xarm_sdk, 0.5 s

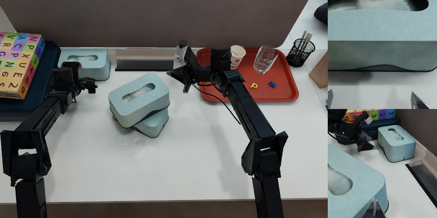R 590 -40 187, 27 92 -28, 96 -29 -3, 0. L 655 319 54, 80 1 -60, 1 -100 -1, 77. Camera 16 4 851, 54 -2 -84, -1 -100 2
right.set_servo_cartesian([589.8, -40.2, 186.5, -173.9, -73.8, 67.0])
right.set_gripper_position(0)
left.set_servo_cartesian([654.9, 319.1, 53.8, -178.7, -53.1, -0.7])
left.set_gripper_position(742)

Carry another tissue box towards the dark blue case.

left.set_servo_cartesian([551.5, 287.4, 110.1, -151.2, -44.8, -41.9])
left.set_gripper_position(156)
